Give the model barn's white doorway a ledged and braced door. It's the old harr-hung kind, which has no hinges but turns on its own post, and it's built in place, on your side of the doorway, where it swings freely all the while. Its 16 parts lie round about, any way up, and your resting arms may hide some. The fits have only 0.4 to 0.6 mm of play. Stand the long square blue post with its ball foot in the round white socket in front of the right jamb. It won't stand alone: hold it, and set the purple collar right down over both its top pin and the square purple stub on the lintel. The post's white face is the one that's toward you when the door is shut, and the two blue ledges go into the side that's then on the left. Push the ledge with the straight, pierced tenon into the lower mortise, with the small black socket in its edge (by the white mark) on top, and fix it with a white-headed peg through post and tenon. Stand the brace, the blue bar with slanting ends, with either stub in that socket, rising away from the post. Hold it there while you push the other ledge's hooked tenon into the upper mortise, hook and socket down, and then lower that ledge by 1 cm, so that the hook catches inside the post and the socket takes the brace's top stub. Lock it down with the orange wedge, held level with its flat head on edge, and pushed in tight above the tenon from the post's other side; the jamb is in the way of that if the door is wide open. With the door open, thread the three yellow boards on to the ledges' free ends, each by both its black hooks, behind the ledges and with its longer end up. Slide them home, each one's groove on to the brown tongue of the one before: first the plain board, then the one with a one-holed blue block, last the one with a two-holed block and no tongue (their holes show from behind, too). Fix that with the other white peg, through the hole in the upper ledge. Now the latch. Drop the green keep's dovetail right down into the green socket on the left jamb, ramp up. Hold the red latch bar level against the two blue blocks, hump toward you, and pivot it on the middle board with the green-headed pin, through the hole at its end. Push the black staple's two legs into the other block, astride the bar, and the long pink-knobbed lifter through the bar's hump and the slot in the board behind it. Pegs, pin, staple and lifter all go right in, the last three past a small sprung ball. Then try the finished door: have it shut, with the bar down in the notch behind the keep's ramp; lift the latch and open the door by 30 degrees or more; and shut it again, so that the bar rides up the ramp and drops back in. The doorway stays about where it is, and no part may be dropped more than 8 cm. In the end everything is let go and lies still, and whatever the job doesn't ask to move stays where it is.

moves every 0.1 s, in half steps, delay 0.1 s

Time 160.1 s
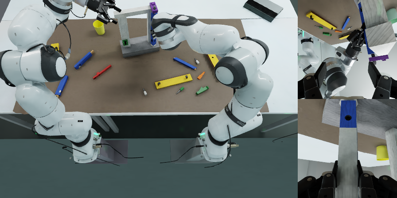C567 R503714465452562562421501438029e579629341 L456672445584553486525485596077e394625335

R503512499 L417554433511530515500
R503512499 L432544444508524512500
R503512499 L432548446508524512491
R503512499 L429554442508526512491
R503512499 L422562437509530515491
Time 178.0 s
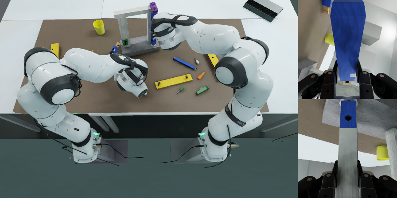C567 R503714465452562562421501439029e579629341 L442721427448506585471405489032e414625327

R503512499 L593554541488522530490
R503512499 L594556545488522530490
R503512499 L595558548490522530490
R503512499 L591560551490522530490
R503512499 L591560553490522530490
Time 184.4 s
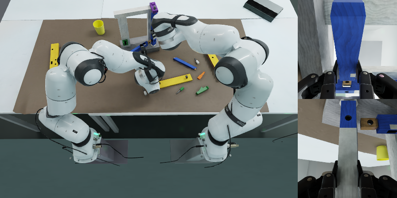C567 R503714465452562562421501438029e579629341 L484733449478500597499400500032e428642350

R503512499 L510506508
R503512499 L510506508
R503512499 L510506508
R503512499 L508508508
R503512499 L507508505
R503512499 L505510504
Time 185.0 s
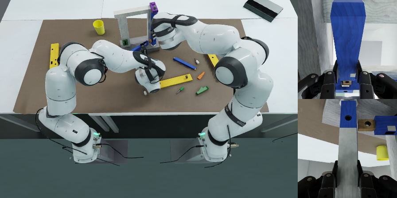C567 R503714465452562562421501438029e579629341 L485732450478500597499400500032e429642351

R503512499 L504508502
R503512499
R503512499
R503512499 L498494499
R503512499 L498492499
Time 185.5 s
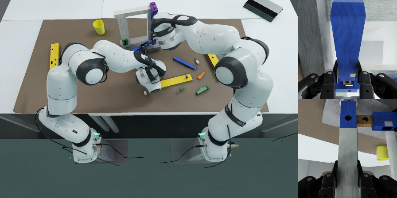C567 R503714465452562562421501438029e579629341 L486734450478501597500400501032e429643351

R503512499 L496492498
R503512499 L496494498
R503512499 L498496499
R503512499 L498496499
R503512499
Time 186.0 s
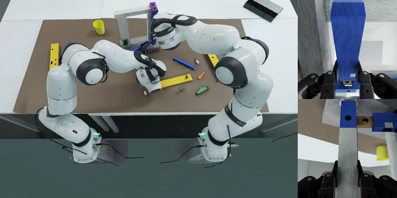C567 R503714465452562562421501438029e579629341 L485734451477500597500400500032e429643351

R503512499
R503512499
R503512499
R503512499
R503512499
R503512499
R503512499
R503512499 L498496499
R503512499 L499496497
R503512499 L499494497
R503512499 L499496497
R503512499
R503512499
R503512499
R503512499
R503512499
R503512499
R503512499
R503512499
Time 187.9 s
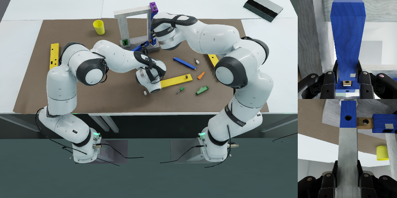C567 R503714465452562562421501438029e579629341 L485733450477500597500400500032e429643351

R503512499
R503512499
R503512499
R503512499
R503512499
R503512499 L503502503
R503512499 L505502504
R503512499 L507502505
R503512499 L510500508
R503512499 L511500509
R503512499 L512500512
R503512499 L512500512
R503512499 L512500512
R503512499 L512500512
R503512499 L512500512
R503512499 L511500511
R503512499 L510504508
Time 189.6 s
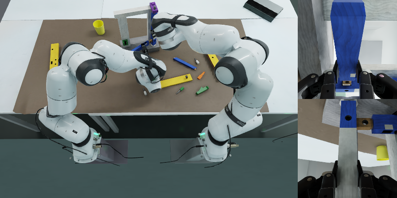C567 R503714465452562562421501438029e579629341 L486733451478500597500400500032e429643351

R503512499 L508504506
R503512499 L508504506
R503512499 L508504506
R503512499 L508504506
R503512499 L508502506
R503512499 L508502508
R503512499 L506502507
R503512499 L506502507
R503512499 L506502507
R503512499 L506502507
R503512499 L506502507
R503512499 L506502507
R503512499 L505502504502500501490
R503512499 L503502503
R503512499 L503502503504500502490
R503512499 L501502503
R503512499
R503512499
R503512499
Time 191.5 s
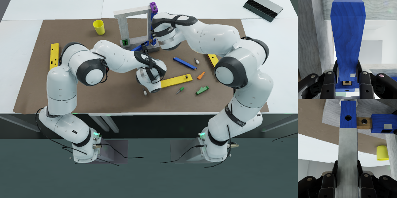C567 R503714465452562562421501438029e579629341 L486733451478500597501400500032e430643351

R503512499
R503512499
R503512499
R503512499
R503512499
R503512499
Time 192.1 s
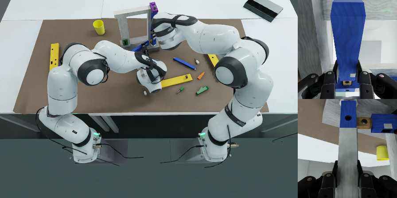C567 R503714465452562562421501438029e579629341 L486733451477498597501400498032e430644351

R503512499
R503512499
R503512499
R503512499
R503512499 L496502498
R503512499 L494500498
R503512499 L494502498
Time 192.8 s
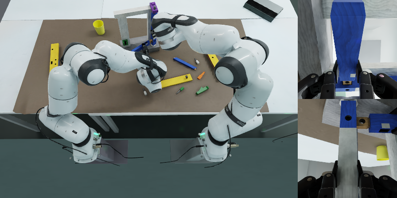C567 R503714465452562562421501438029e579629341 L487733451478498597501400498032e430644352

R503512499 L496502498
R503512499 L498502499
R503512499 L499502502
R503512499 L501502503
R503512499
R503512499
R503512499
R503512499
R503512499
R503512499
R503512499
R503512499
R503512499
R503512499
R503512499
R503512499
R503512499
R503512499 L501502503
R503512499 L505502504
R503512499 L508500508501500503490
R503512499 L511500509
R503512499 L513500510
R503512499 L515500511
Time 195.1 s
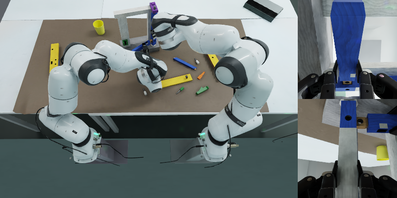C567 R503714465452562562421501438029e579629341 L488733452478498598501400498032e431645352

R503512499 L513500510
R503512499 L513500510
R503512499 L511500509
R503512499 L511500509
R503512499 L511500509
R503512499 L511500509
R503512499 L511500509
R503512499 L511500509
R503512499 L510500508
R503512499 L510500508
R503512499 L510500508
R503512499 L510500508
R503512499 L510500506
R503512499 L508500506
R503512499 L507498505500500504490
R503512499 L504498502498500506490
R503512499 L502496501497500507490
R503512499 L502496501498500506490
R503512499
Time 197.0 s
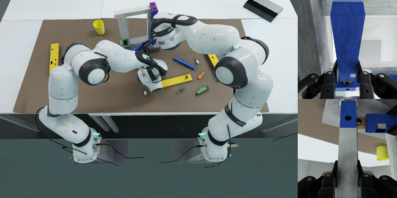C567 R503714465452562562421501439029e579629341 L488733453478498597501400498032e431645352

R503512499
R503512499
R503512499
R503512499
R503512499
R503512499
R503512499
R503512499
R503512499
R503512499
R503512499
R503512499 L506498502
R503512499 L508498506
R503512499 L510498506
R503512499 L513498510
R503512499 L517498511
R503512499 L519498512
R503512499 L519498512
R503512499 L519498512
R503512499 L519498512
R503512499 L519498512
R503512499 L519498512
R503512499 L519498512
R503512499 L519498512
R503512499 L519498512
R503512499 L519498512
R503512499 L519498512
R503512499 L519498512
R503512499 L519498512
R503512499 L519498512
R503512499 L515500511501500503490
R503512499 L510500506
R503512499 L507502503504500500490
R503512499 L504502500506500500490
R503512499 L504502500506500500490
R503512499 L504502500
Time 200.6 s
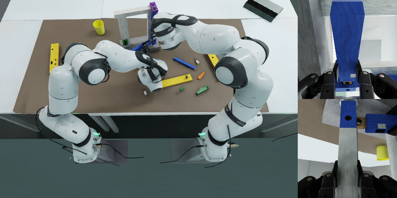C567 R503714465452562562421501439029e579629341 L488733453477497597503400498033e431645353

R503512499 L504502500
R503512499 L504502500
R503512499 L504502500
R503512499 L504502500
R503512499 L504502500
R503512499 L504502500
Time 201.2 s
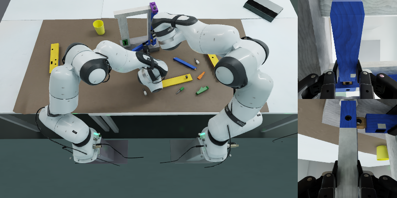C567 R503714465452562562421501439029e579629341 L488733453477496597503400497033e431646353

R503512499
R503512499
R503512499
R503512499
R503512499
R503512499 L506502502
R503512499 L509502504
R503512499 L510502506
R503512499 L514502508
R503512499 L517502511
R503512499 L519502512
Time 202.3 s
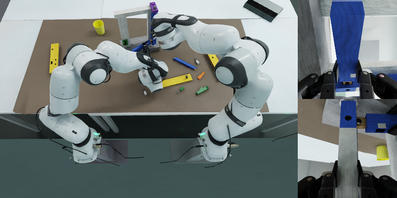C567 R503714465452562562421501439029e579629341 L488733453477495597503400496033e432646353

R503512499 L519502512
R503512499 L519502512
R503512499 L519502512
R503512499 L519502512
R503512499 L519502512
R503512499 L519502512
R503512499 L519502512
R503512499 L519502512
R503512499 L519502512
R503512499 L519502512
R503512499 L519502512
R503512499 L519502512
R503512499 L519502512
R503512499 L515502511497504497490
R503512499 L510502506495504496490
R503512499 L507502503492504492490
R503512499 L504502502490504492490
R503512499 L504502502490504492490
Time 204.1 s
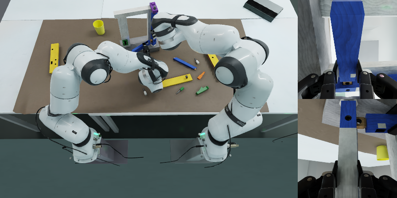C567 R503714465452562562421501439029e579629341 L488733453476495597503400495033e432647353

R503512499 L502500501492504494490
R503512499 L503500499491502496490
R503512499 L501500498491502496490
R503512499 L501500498491502496490
R503512499 L499500497493502497490
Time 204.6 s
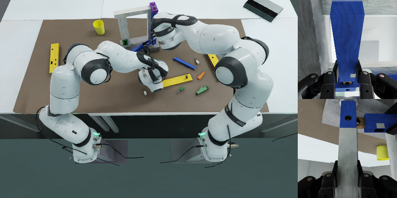C567 R503714465452562562421501439029e579629341 L488733453477495597501400496033e432647353

R503512499 L500500496493502497490
R503512499 L500500496493502497490
R503512499 L500500496493502497490
R503512499 L500500496493502497490
R503512499 L500500496493502497490
R503512499 L498500495493502497490
R503512499 L498500495493502497490
R503512499 L503500499493502497490
R503512499 L506500500493502497490
R503512499 L509500504493502497490
R503512499 L513500505493502497490
R503512499 L516500509493502497490
R503512499 L519500512493502497490
R503512499 L519500512493502497490
R503512499 L519500512493502497490
R503512499 L520500510493502497490
R503512499 L520500510493502497490
R503512499 L520500510493502497490
R503512499 L520500510493502497490
R503512499 L520500510493502497490
R503512499 L520500510493502497490
R503512499 L520500510493502497490
R503512499 L520500510493502497490
R503512499 L520500510493502497490
R503512499 L520500510493502497490
R503512499 L520500510493502497490
R503512499 L516500509494502498490
R503512499 L511502505497502497490
R503512499 L507502503
R503512499 L504504500500502496490
R503512499 L504504500
R503512499 L504504500
R503512499 L504504500
R503512499 L504504500
R503512499 L504502500
R503512499 L504502500
R503512499 L504502500
R503512499 L504502500
R503512499 L504502500
R503512499 L504502500
R503512499 L504502500
R503512499 L504502500
R503512499 L504502500
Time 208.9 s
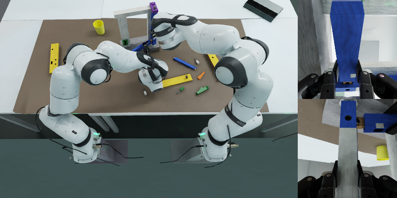C567 R503714465452562562421501439029e579629341 L488734453477496597500400496033e432647353

R503512499 L506502500
R503512499 L509502504
R503512499 L513502505
R503512499 L515502506
R503512499 L518502510
R503512499 L520502510
R503512499 L520502510
R503512499 L520502510
R503512499 L520502510
R503512499 L520502510
R503512499 L520502510
R503512499 L520502510
R503512499 L520502510
R503512499 L520502510
R503512499 L520502510
R503512499 L520502510
R503512499 L520502510
R503512499 L520502510
R503512499 L520502510
R503512499 L517500507496502498490
R503512499 L513498505494502500490
R503512499 L508496501492502503490
R503512499 L504494500490502504490
R503512499 L505494498490502504490
R503512499 L505494498490502504490
R503512499 L505494498490500504490
R503512499 L505494498490500504490
R503512499 L505494498490500504490
R503512499 L505494498490500504490
R503512499 L505494498490500504490
R503512499 L505494498490500504490
R503512499 L505494498490500504490
R503512499 L505494498490500504490
R503512499 L505496498490500504490
R503512499 L505496498490500504490
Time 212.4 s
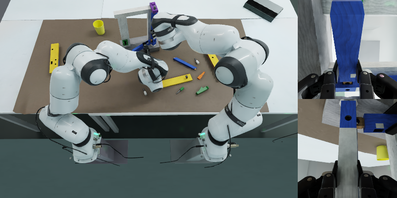C567 R503714465452562562421501439029e579629341 L488733453477497597500400497033e432646353

R503512499 L505496498490500504490
R503512499 L506496500490500504490
R503512499 L510496502490500504490
R503512499 L511496505490500504490
R503512499 L515496506490500504490
R503512499 L518494510490500504490
R503512499 L520494510491500505490
R503512499 L520496510491500505490
R503512499 L520496510491500505490
R503512499 L520496510491500505490
R503512499 L520496510490500502490
R503512499 L520496510490500502490
R503512499 L520496510490500502490
R503512499 L520496510492502503490
R503512499 L520496510492502503490
R503512499 L520496510492502503490
R503512499 L520496510492502503490
R503512499 L520496510492502503490
R503512499 L520494510492502503490
R503512499 L520496510492502503490
R503512499 L517494507493500506490
R503512499 L513494505495500507490
R503512499 L508494501496500509490
R503512499 L505494498498500510490
R503512499 L505494498498500510490
R503512499 L505494498498500510490
R503512499 L505494498498500510490
R503512499 L505494498498500510490
R503512499 L505494498498500510490
R503512499 L505494498498500510490
R503512499 L505494498498500510490
R503512499 L505494498498500510490
R503512499 L505494498498500510490
R503512499 L505494498498500510490
R503512499 L505494498498500510490
R503512499 L505494498498500510490
R503512499 L505494498498500510490
R503512499 L506494500498500510490
R503512499 L510494502498500510490
R503512499 L514494504498500510490
R503512499 L515494506498500510490
R503512499 L518494508498500510490
R503512499 L520494510498500510490
R503512499 L520494510496500509490
R503512499 L520494510496500509490
R503512499 L520494510496500509490
R503512499 L520494510496500509490
R503512499 L520494510496500509490
R503512499 L520494510496500509490
R503512499 L520494510496500509490
R503512499 L520494510496500509490
R503512499 L520494510496500509490
R503512499 L520494510496500509490
R503512499 L520494510496500509490
R503512499 L520494510496500509490
R503512499 L520494510496500509490
R503512499 L517496507498500506490
R503512499 L514498504497500501490
R503512499 L508500501497500497490
R503512499 L505502498497500492490
R503512499 L505502498496500494490
R503512499 L505502498496500494490
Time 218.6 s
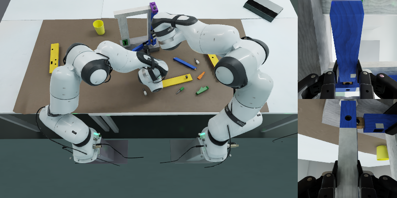C567 R503714465452562562421501439029e579629341 L488733453477496597501400496033e432646353

R503512499 L505502498498500495490
R503512499 L505502498498500495490
R503512499 L505502498498500495490
R503512499 L505502498498500495490
R503512499 L505502498498500495490
R503512499 L505502498498500495490
R503512499 L505502498498500495490
R503512499 L505502498498500495490
R503512499 L505502498
R503512499 L505502498
R503512499 L505502498
R503512499 L507502499
R503512499 L510502502
R503512499 L514502504
R503512499 L515502506
R503512499 L518502508
R503512499 L520502510
R503512499 L520502508
R503512499 L520502508
R503512499 L520502510
R503512499 L520502508
R503512499 L520502508
R503512499 L520502508
R503512499 L520502508
R503512499 L520502508
R503512499 L520502508
R503512499 L520502508
R503512499 L520502508
R503512499 L520502508
R503512499 L520502508
R503512499 L517500507498500499490
R503512499 L514500504501500503490
R503512499 L509498499502500505490
R503512499 L505498498504500510490
R503512499 L505498498504500510490
R503512499 L505498498503500508490
R503512499 L505498498503500508490
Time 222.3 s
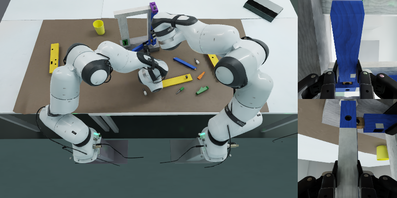C567 R503714465452562562421501439029e579629341 L488733454477496597501400496033e433646352

R503512499 L505498498503500508490
R503512499 L505498498503500508490
R503512499 L505498498503500508490
R503512499 L505498498503500508490
R503512499 L505498498503500508490
R503512499 L505498498503500508490
R503512499 L505498498503500508490
R503512499 L505498498503500508490
R503512499 L505498498503500508490
R503512499 L505498498503500508490
R503512499 L509498499503500508490
R503512499 L510498502503500508490
R503512499 L514498504503500508490
R503512499 L516498504503500508490
R503512499 L518498508503500508490
R503512499 L522498509503500508490
R503512499 L522498509501500507490
R503512499 L522498509501500507490
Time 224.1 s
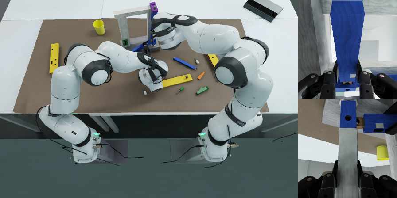C567 R503714465452562562421501439029e579629341 L488733453477495597501400495033e433646352

R503512499 L522498509501500507490
R503512499 L522498509501502507490
R503512499 L522498509501502507490
R503512499 L522498509501502507490
R503512499 L522498509501502507490
R503512499 L522498509501502507490
R503512499 L522498509501502507490
R503512499 L522498509501502507490
R503512499 L522498509501502507490
R503512499 L522498509501502507490
R503512499 L522498509501502507490
R503512499 L517498507498502504490
R503512499 L514498504493502501490
R503512499 L508498501490502498490
R503512499 L505498498486502496490
R503512499 L505498498486502496490
R503512499 L505498498486502496490
R503512499 L505498498488502497490
R503512499 L505498498490500498490
